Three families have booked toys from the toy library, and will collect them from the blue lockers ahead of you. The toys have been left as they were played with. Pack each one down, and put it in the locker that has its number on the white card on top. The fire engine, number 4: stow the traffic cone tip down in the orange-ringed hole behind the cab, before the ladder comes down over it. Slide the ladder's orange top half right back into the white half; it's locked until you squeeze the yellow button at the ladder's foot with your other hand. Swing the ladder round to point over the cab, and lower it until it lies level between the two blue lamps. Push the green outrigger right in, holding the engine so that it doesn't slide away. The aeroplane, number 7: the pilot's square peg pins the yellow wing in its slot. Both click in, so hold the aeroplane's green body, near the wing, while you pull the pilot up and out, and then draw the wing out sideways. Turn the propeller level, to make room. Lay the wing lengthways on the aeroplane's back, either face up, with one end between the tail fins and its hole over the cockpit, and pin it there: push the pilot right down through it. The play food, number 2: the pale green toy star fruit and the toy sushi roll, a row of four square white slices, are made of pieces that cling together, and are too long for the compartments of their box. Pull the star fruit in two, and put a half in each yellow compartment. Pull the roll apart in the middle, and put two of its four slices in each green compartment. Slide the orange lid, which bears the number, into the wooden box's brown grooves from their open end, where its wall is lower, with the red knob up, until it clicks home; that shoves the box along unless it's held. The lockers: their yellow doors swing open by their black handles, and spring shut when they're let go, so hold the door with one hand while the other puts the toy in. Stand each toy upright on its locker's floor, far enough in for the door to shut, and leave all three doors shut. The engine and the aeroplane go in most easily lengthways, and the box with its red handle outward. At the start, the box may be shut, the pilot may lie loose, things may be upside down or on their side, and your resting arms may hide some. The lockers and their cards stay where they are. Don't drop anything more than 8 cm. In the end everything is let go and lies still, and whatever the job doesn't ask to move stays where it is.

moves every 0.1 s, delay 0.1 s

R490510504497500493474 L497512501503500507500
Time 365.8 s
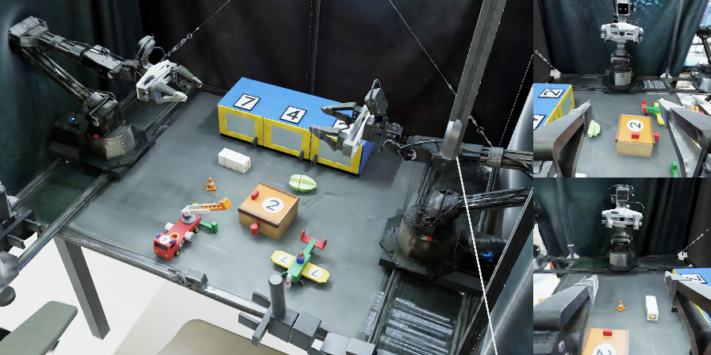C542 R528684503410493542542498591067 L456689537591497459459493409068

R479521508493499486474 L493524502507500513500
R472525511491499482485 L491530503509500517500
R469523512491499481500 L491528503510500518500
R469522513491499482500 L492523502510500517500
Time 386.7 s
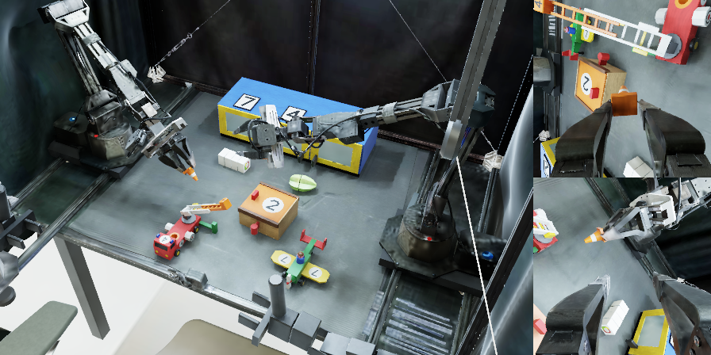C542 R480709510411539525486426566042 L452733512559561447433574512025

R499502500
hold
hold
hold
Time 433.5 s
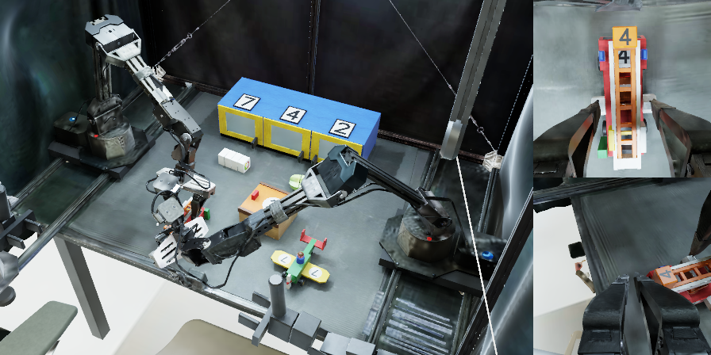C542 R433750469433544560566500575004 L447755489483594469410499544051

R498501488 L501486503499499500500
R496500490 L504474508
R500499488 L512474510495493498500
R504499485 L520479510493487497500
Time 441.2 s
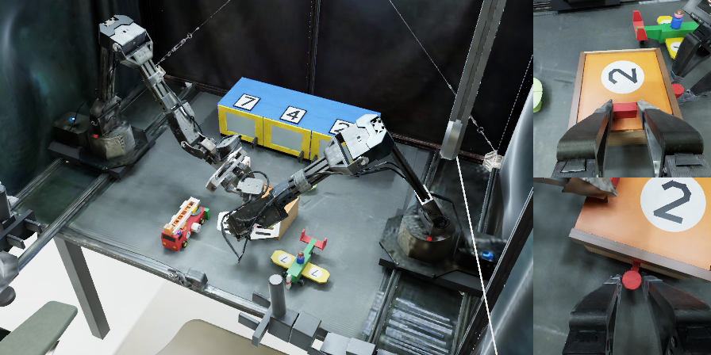C542 R493762486512577563598500481018 L495750505577542452447501415024

L479500512
L474500515
L472500518
L470500518
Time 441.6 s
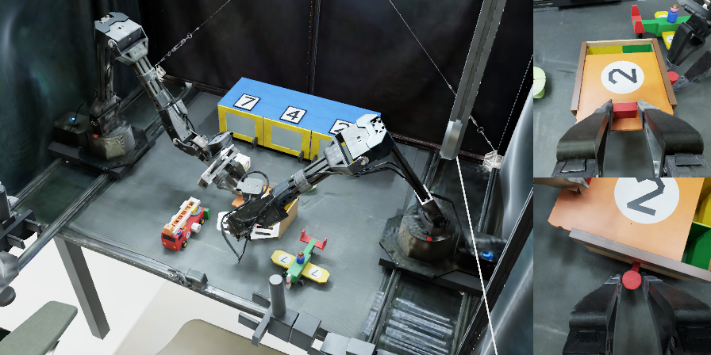C542 R493762486512577563598500481018 L489750508577542452447500415024

L471501518
L471501519
L471500519
L480500514
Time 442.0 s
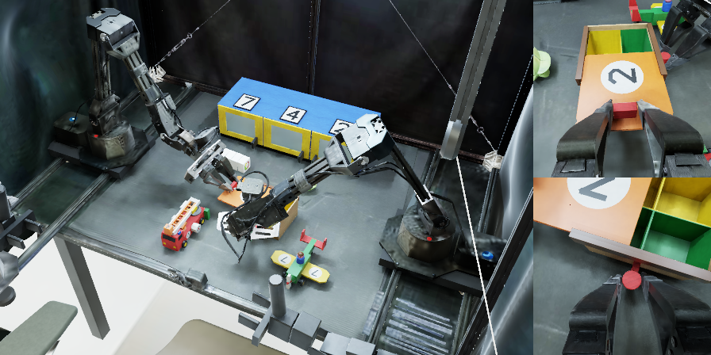C542 R493761486512577563598500481018 L479750514577542452447500415024

L483500513
L482501513
L482501514
L487501510
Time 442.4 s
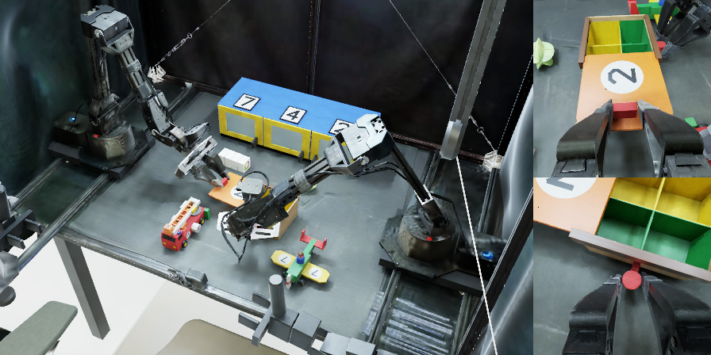C542 R493761486512577563598500481018 L473750517577542452447500415024

L490501509
L490501509
L490501510
L491501510
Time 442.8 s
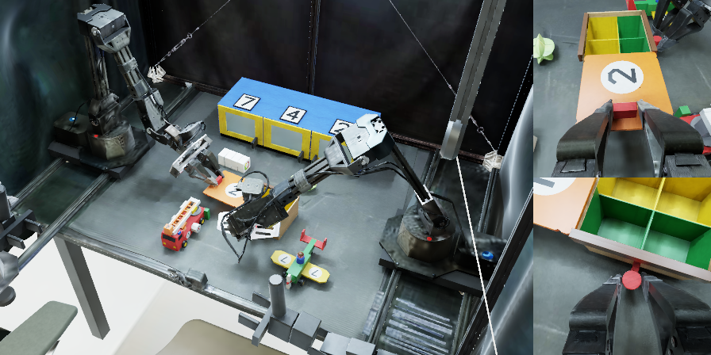C542 R493761486512577563598500481018 L470750519577541451446500416024

L491502511
L491502511
L493501511
L495502509
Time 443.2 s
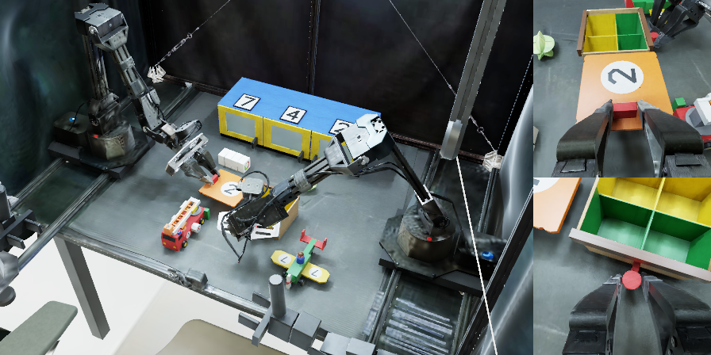C542 R493761486512577563598500481018 L467750520576541451446500416024

L497501507
L499502508
L499502508
L499502507
L499503508501497501490
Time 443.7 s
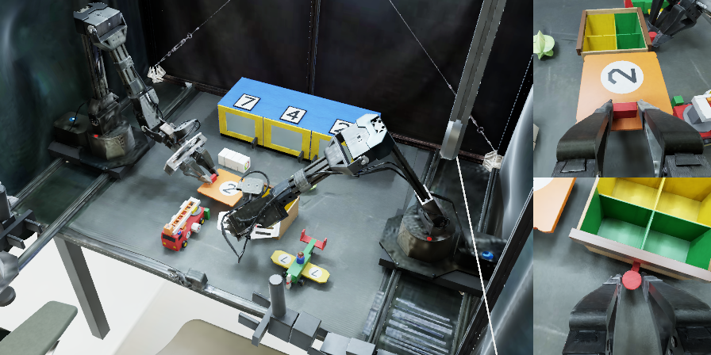C542 R493761486512577563598500481018 L466750520576541450445500416024

L500502506
L500501505
L500501503
L500501502
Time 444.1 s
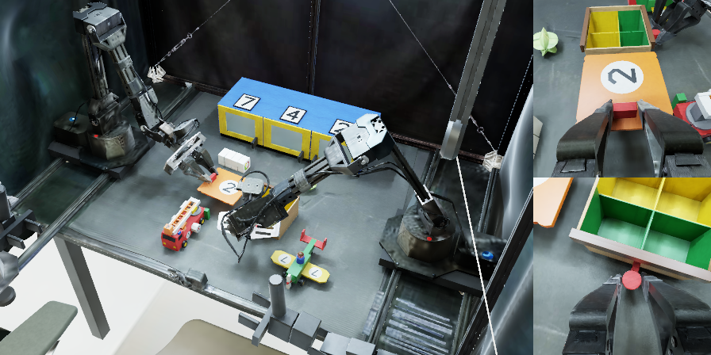C542 R493761486512577563598500481018 L466750522577542452447500415024

hold
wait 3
R500499500500499500524
R500500499500499500524
R500500499500500499518
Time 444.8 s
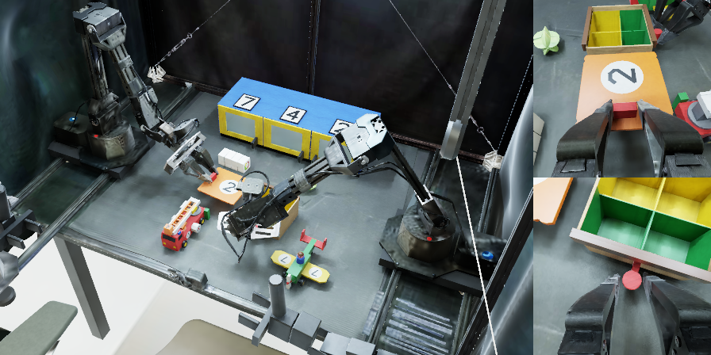C542 R493762486512577563598500481037 L466750522577542453447501415024

hold
hold
hold
hold
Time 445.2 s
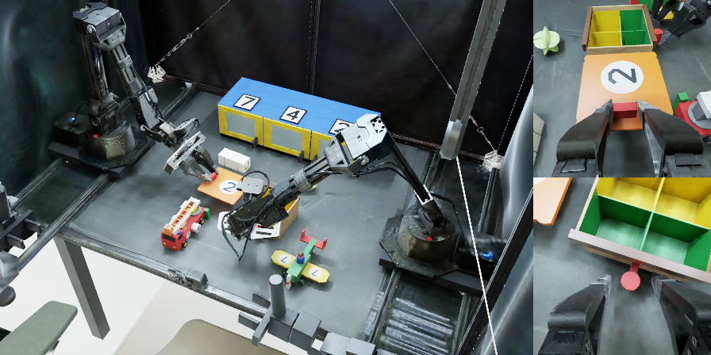C542 R494761486513577563598499481040 L466750522577542453447501415024

R498492492 L500512500
R496485487 L500523500
R495482485 L499526500501500500490
R495483485 L499521501
R497489490 L499518501
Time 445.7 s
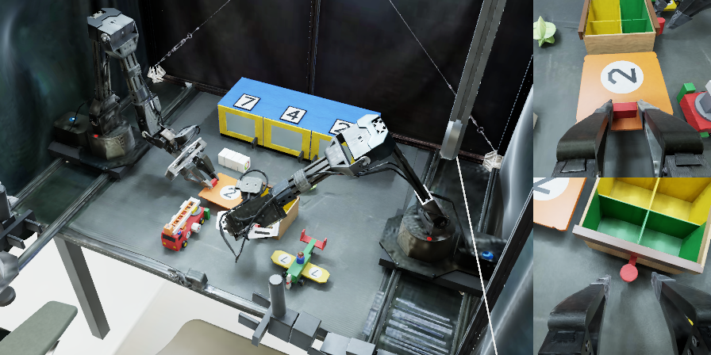C542 R493758484514576563598498480040 L466756522577542453448501415024

R497494495 L499516500
R497496497 L500513499
R498496497 L500509498
R498496497 L502507499
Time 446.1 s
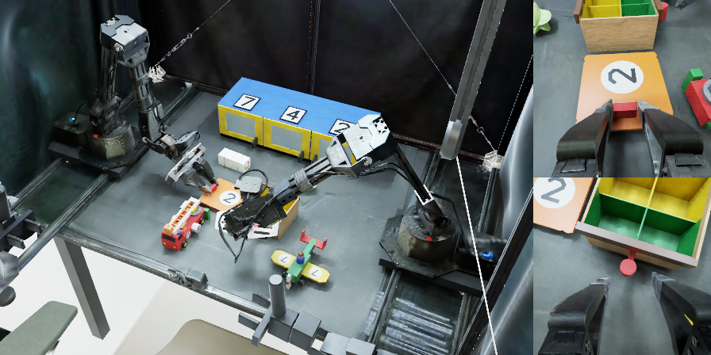C542 R493757482514576563598498480040 L465762523577543453448501415024

R497496497 L503507498
R498497498 L503508498
R499499499 L503507498
R499499499 L502505498
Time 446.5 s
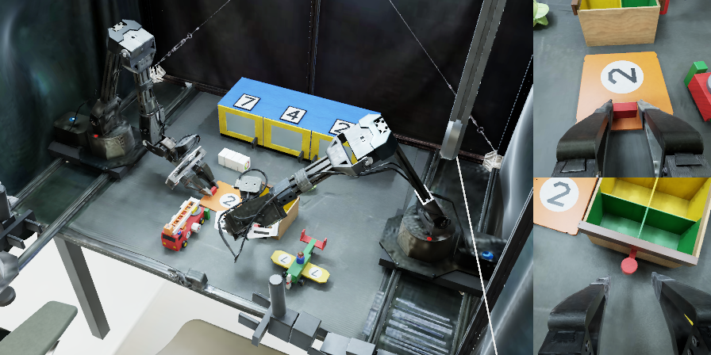C542 R493756482513577563598499481040 L465764523577543453448501415024

L502504499
L501504499
L501503499
L501504499
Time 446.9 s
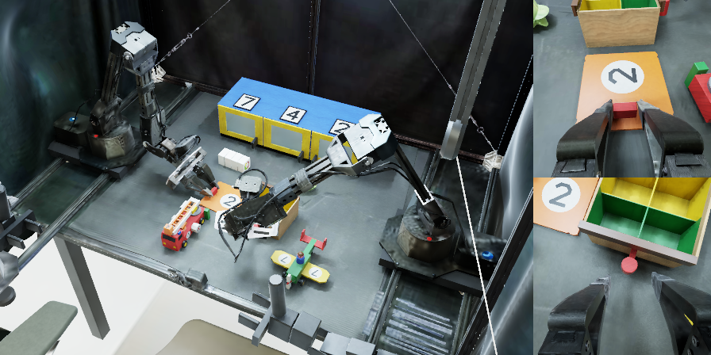C542 R493756482513577563598499481040 L466764522578542453448501415024

L501504499
L501503499
L500502499
L500503500
L500503500
L500503500
L500502500
L500502500
L500502500
L500502500
L500502500
hold
L500503500
L500502500500501500514
L500502500500501500507
hold
